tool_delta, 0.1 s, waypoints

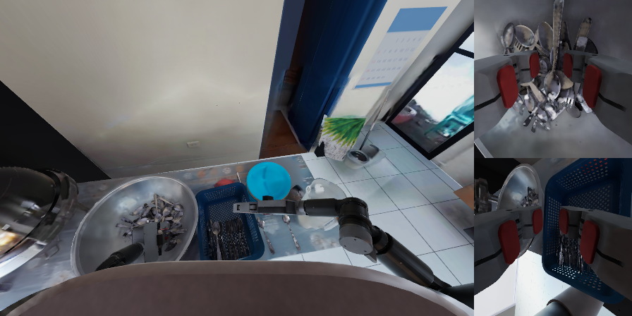R 5 678 274, -73 64 25, 68 70 19, 32. L -355 855 220, -7 90 43, 13 44 -89, 44. Base. Head 0 50. Camera 935, 0 77 63, 100 0 0

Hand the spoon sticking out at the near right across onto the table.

R500500500499500500503 L500500500501501500506 B500500500
